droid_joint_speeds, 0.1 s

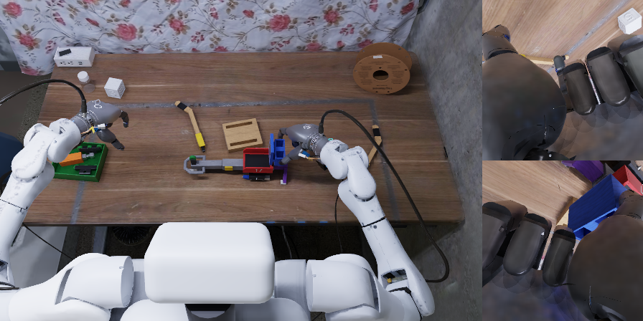R joints -63 -43 -2 -126 -37 -5 49, 496 -167 148, 0 26 -97, -100 2 0, 67, tips -63 -125 237, -62 -207 237, -23 -145 131, -4 -146 130, 13 -153 123. L joints 72 67 -20 -121 24 -4 -41, 495 326 227, 0 0 -100, 100 2 0, 64, tips -69 136 220, -70 214 218, -29 158 121, -10 158 117, 5 162 110. Camera -166 -42 1252, 50 1 -87, 1 -100 0

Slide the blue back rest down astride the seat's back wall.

[-0.01, 0.01, -0.10, 0.04, -0.15, 0.00, -0.11, 0.75, 0.000, 0.000, 0.000, 0.000, 0.000, 0.000, 0.000, 0.000, 0.000, 0.000, 0.000, 0.000, 0.000, 0.000, 0.000, 0.00, 0.00, 0.00, 0.00, 0.00, 0.00, 0.00, 0.32, 0.000, 0.000, 0.000, 0.000, 0.000, 0.000, 0.000, 0.000, 0.000, 0.000, 0.000, 0.000, 0.000, 0.000, 0.000]
